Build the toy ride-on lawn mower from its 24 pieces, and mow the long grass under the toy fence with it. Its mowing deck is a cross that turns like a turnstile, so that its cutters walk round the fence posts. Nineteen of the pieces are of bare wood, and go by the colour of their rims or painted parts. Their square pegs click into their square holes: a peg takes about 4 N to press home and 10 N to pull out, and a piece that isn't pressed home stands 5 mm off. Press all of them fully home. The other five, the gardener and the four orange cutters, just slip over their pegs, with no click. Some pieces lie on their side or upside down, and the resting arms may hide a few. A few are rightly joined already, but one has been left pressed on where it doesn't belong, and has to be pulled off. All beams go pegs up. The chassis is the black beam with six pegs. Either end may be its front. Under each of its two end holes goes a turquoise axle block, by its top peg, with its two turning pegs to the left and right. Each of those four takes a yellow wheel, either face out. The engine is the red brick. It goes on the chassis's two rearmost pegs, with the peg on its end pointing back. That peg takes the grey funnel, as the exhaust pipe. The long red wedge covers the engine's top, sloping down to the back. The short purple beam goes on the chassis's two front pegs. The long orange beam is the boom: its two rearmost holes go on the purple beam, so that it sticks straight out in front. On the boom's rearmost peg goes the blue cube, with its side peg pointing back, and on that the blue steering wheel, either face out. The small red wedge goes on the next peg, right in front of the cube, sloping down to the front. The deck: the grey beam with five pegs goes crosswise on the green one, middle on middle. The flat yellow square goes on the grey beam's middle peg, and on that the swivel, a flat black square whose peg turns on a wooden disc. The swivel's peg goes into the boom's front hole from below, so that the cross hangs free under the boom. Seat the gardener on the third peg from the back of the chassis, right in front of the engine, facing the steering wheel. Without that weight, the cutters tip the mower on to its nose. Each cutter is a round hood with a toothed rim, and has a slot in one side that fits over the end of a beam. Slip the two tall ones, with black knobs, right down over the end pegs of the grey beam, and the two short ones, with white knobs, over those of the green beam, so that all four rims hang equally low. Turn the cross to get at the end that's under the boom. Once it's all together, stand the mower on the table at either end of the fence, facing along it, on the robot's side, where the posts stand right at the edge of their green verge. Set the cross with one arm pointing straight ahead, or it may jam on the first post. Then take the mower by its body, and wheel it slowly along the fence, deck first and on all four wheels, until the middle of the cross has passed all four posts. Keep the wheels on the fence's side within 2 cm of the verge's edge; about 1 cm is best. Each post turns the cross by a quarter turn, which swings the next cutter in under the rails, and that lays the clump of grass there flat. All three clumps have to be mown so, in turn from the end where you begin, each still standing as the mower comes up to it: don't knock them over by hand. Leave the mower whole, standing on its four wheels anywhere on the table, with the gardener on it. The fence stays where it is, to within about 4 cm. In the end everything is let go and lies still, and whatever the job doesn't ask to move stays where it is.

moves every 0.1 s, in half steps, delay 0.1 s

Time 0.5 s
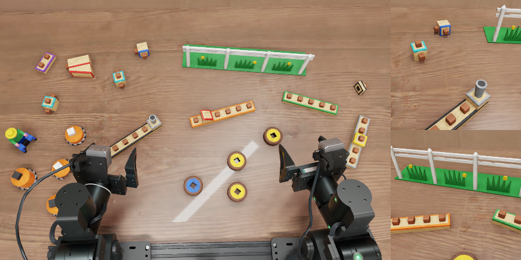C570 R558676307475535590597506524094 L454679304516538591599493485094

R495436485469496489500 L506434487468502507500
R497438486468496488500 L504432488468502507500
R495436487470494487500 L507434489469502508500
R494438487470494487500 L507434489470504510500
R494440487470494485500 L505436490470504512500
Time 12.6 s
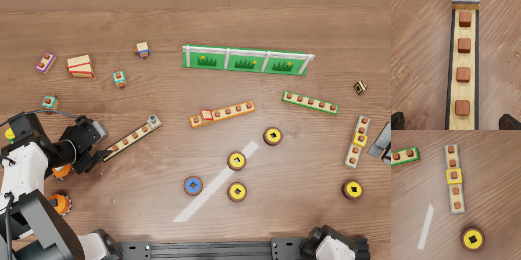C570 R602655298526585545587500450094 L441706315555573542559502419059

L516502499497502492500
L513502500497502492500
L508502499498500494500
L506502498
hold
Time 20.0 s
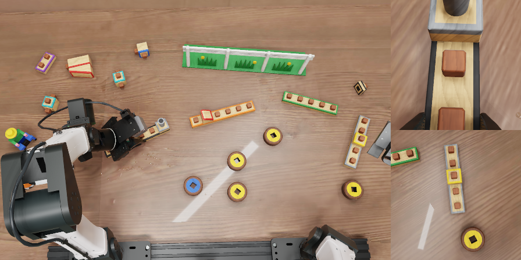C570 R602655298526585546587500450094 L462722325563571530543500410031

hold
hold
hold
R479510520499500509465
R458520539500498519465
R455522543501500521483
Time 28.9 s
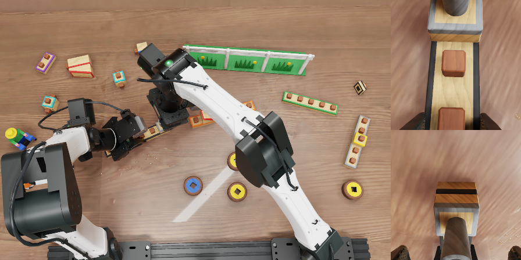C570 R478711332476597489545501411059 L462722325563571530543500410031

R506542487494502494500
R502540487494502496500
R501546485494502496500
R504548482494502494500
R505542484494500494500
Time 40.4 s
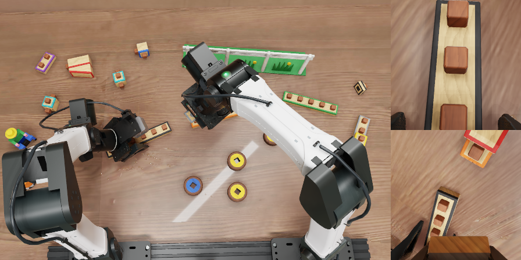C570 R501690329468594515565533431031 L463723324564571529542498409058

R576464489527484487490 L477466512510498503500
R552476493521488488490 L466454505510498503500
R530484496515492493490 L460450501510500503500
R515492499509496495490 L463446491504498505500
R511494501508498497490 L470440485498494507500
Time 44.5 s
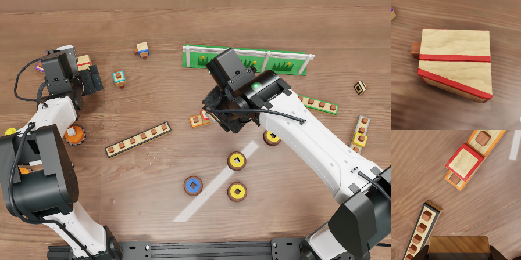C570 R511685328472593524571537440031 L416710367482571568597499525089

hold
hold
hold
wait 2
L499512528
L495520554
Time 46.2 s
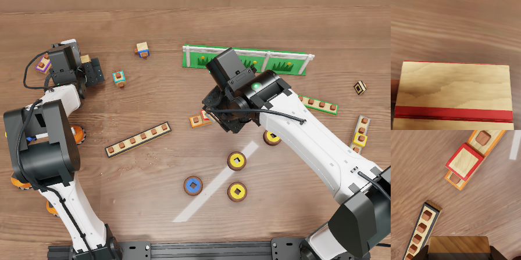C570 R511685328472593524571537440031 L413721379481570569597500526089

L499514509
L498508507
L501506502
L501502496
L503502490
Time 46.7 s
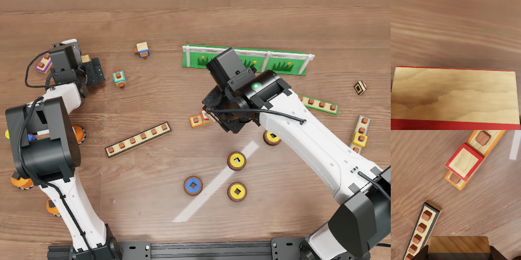C570 R511685328472593524571537440031 L412722380481570569597500526089

L503502490498502501494
L503504490497502499494
L502506489
L502504489
L504504488
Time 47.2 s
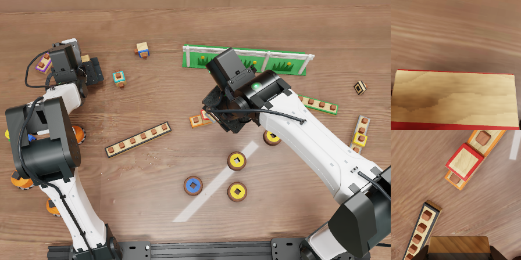C570 R511685328472593524571537440031 L412722380481570569597500526084

L505504490
L505504490497502499494
L503504490498500501494
L502502493
L501498496
L501498496
L501498497
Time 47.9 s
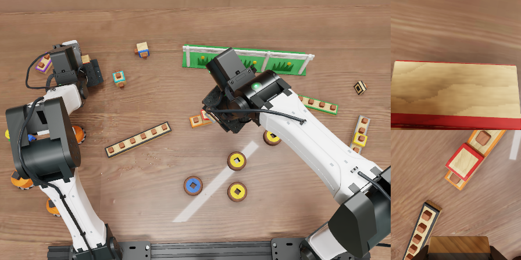C570 R511685328472593524571537440031 L413723379481570568597500526079

L499498498498500501494
L500498500498500501494
hold
hold
hold
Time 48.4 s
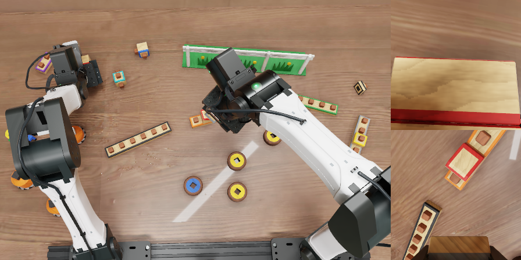C570 R511685328472593524571537440031 L413723379482571568597500526073

hold
L499496503500500500460
L499496503500500500460
L498496505503500501460
L498496505503500501460
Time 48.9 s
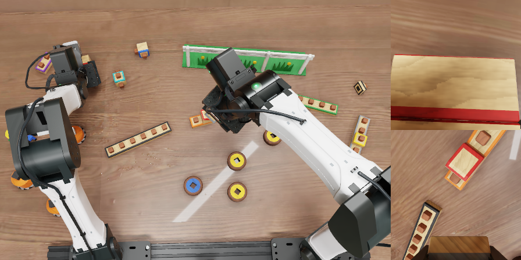C570 R511685328472593524571537440031 L413723379482571568597500526063

L497498503503500501460
L497498503
L499498503
L499498503
hold
hold
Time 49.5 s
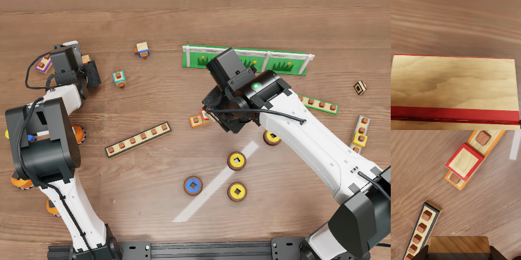C570 R511685328472593524571537440031 L413723379482571568597500525063

hold
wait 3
L498478505502500499490
L496454512506500500490
L496434512506498498490
L494412515507496496490
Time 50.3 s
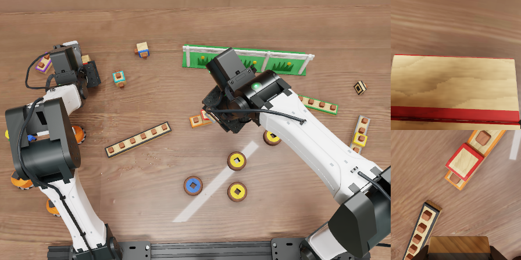C570 R511685328472593524571537440031 L413723378482573566597500525063

L497398516504492482490
L503392514500486468490
L508382516499482460490
L507370521504478454490
L522376522505478452490
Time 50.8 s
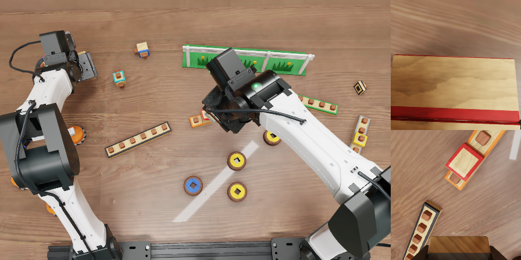C570 R511685328472593524571537440031 L415710376490583555593489534063

L541386520505480452490
L567412515500484451490
L585434509498488450490
L573452511502492461490
L587466506497494461490
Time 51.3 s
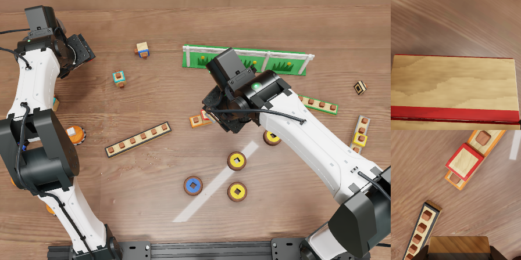C570 R511685328472593524571537440031 L423699375505587550583468546063

L593470500491494461490
L584470503492494465490
L588474504490494463490
L592484496485492461490
L582490498486494465490
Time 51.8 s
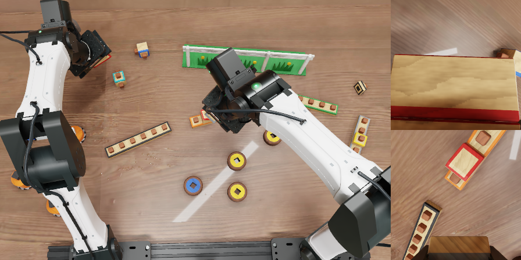C570 R511685328472593524571537440031 L438695373520588542574458553063

L587498496481492464490
L592502490475492464490
L582504491478492467490
L586502492476492468490
L590500484471490465490
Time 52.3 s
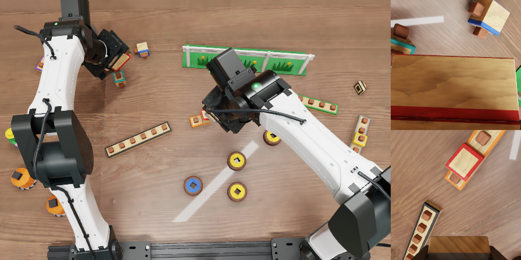C570 R511685328472593524571537440031 L452695370533589532564454562063

L579500490477492470490
L584502486475490469490
L588500480468490469490
L575500485471490472490
L583500482469490472490
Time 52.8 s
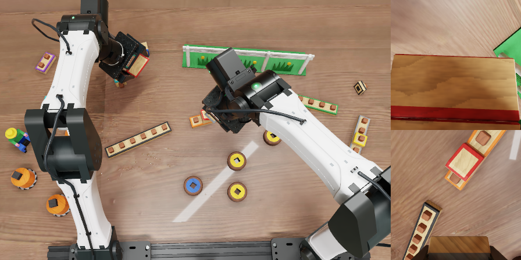C570 R511685328472593524571537440031 L466695365544588519554457572063

L587500477465488472490
L574500481470490474490
L580502479468488473490
L583504472461486473490
L585514469453484474490
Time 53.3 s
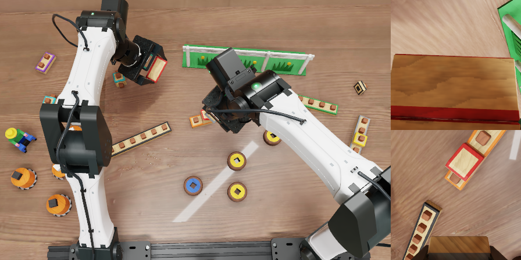C570 R511685328472593524571537440031 L478695361553585506545466582063

L583524472451482472490
L561542481451476474490
L540552488452472476490
L527538493462476481490
L521538493467480484490
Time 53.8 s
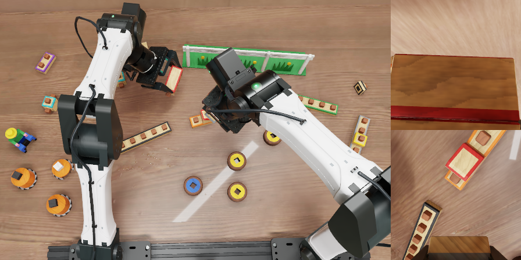C570 R511685328472593524571537440031 L487703357562578492532485594063

L517536494470482485490
L515540495470482485490
L513544494472484486490
L513532494477488489490
L511526490482492489490
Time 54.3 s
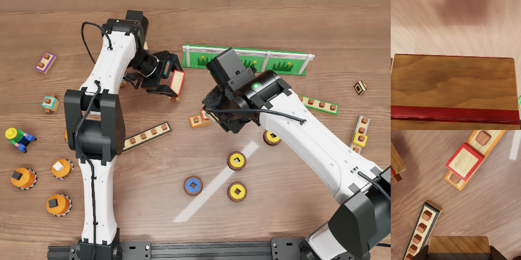C570 R511685328472593524571537440031 L489708357565575489524493597063

L509528490484494491490
L509532489484494491490
L506536487482494491490
L506538487482494491490
L507534489482494491490
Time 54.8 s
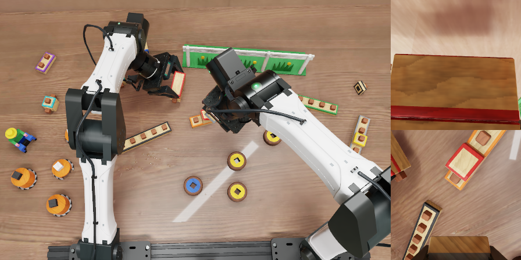C570 R511685328472593524571537440031 L490710357566574489523494597063

L506526487484494491490
L506520487485496493490
L507518489487496492490
L506516492487496492490
L506516492487496492490
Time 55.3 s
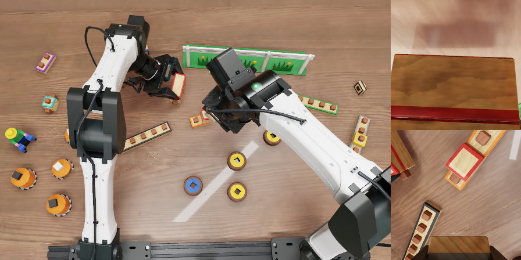C570 R511685328472593524571537440031 L490712357567574488522496597063

L504512494489496493490
L501504496494496496490
L499496498
L497498499
L497496499
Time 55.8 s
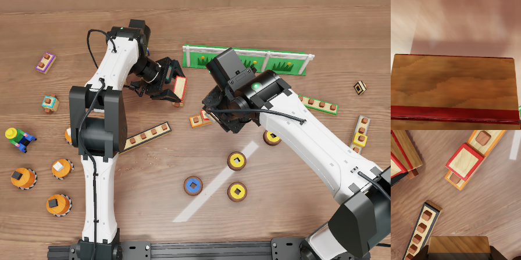C570 R511685328472593524571537440031 L491714356569571486520500598063

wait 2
L499494503
L499494504
L499494504
L499494503
L499494503
L501494502
L501494502
L501494502
L500494500
L500494500
L500494500
L500494500
L500494500
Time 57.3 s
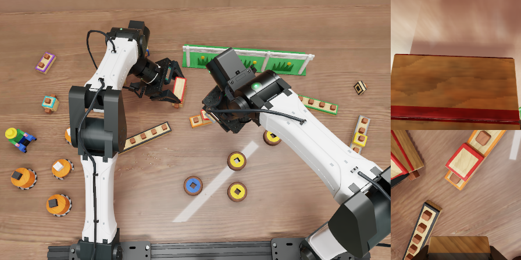C570 R511685328472593524571537440031 L491714356569571485520501598063

hold
hold
hold
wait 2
R522492516506494494490 L504514494496502499490
R544484529511486488490 L508524487491502499490
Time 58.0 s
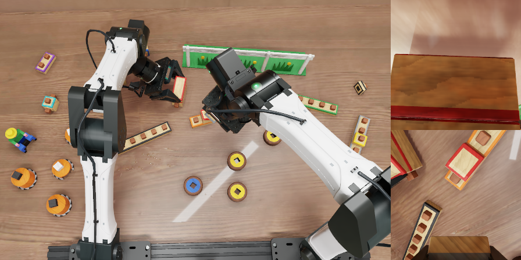C570 R511685328472593524572537441031 L491713356569571486520500598063

R565484543515482482490 L505526490493502498490
R571482552519480481490 L504528492493502498490
R558482548520480483490 L503526497
R555490543519480481490 L503522501499500498490
R551498540519478481490 L504518507501500497490
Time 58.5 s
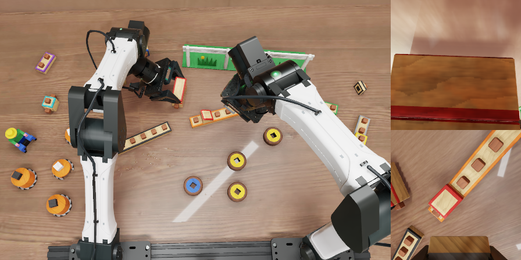C570 R524685335479594527580533450031 L491714356569571485520501598063

R536498530514482485490 L503518503499502498527
R522500516509488489490 L503514501497502499527
R508502504504492492490 L503514503499502498522
R505502502502496495490 L503514503
R505502502 L503514503
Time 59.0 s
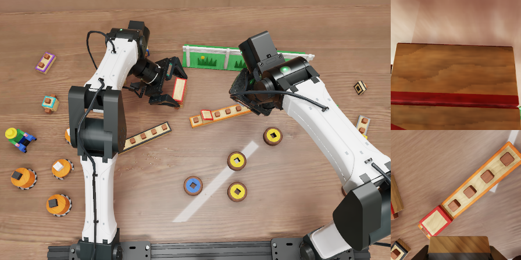C570 R528685339481593531585531458031 L491714356569571486520500598089

R505502502 L503514503
R505502502 L503514503
L503514503
L494506508
L483494512499498498500
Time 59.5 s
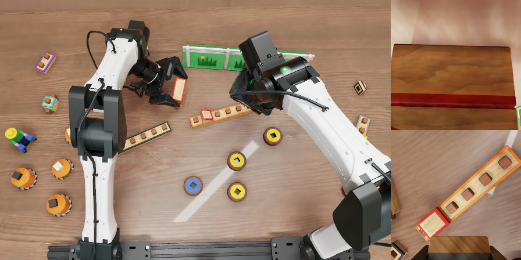C570 R529685339482593531586530458031 L491715357569571486521499598089

L470484510
L459476510498498501500
L460460505505504502500
L463448502515510506500
L480452498527518512500
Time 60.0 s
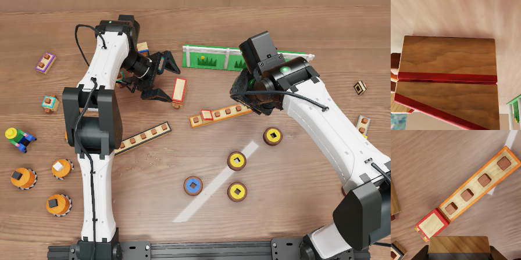C570 R529685339482593531586530458031 L485709358570570486521499598089

L490452497537524517500
L494450494545528521500
L493450485546528522500
L499464479542530524500
L502476474540530524500
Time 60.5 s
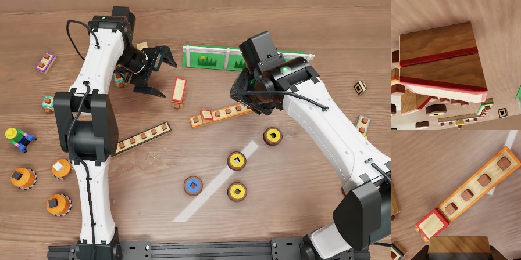C570 R529685339482593531586530458031 L483703359562578495535477591089

L499484473539530527500
L497486472539530527500
L497484473541530528500
L497486473541530528500
L497486472539528529469
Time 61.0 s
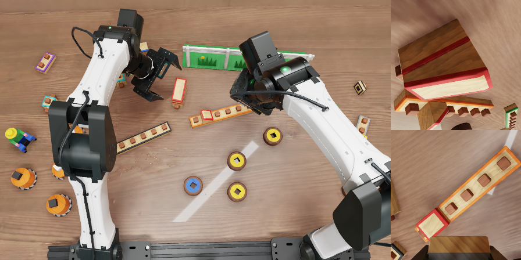C570 R529685339482593531586530458031 L484702356552585507554461574089

L496488470539528529469
L494490470539528529485
L494490470540526531500
L495490472540526531500
L495490472540526531500
